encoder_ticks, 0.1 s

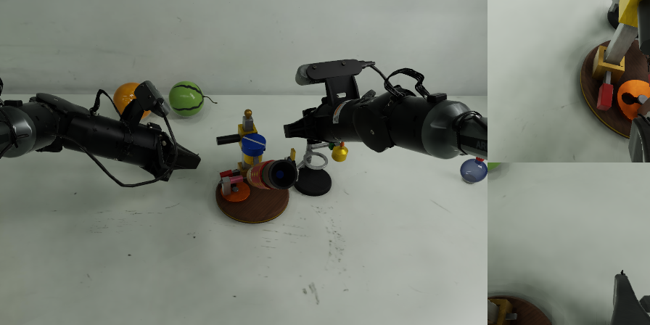R joints 20 127 -94 -14 11 16, 573 -99 111, 76 23 -61, 29 -96 0, 20. L joints -2 133 -101 -67 58 96, 516 102 80, 26 -79 -55, -90 -40 14, 0. Camera 18 28 527, 74 -2 -67, -1 -100 1
2272,3489,974,1885,2171,2228,20,2022,3564,900,1286,2706,3142,0

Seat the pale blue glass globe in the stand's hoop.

2270,3422,1045,1898,2191,2220,21,2022,3564,900,1286,2706,3142,0
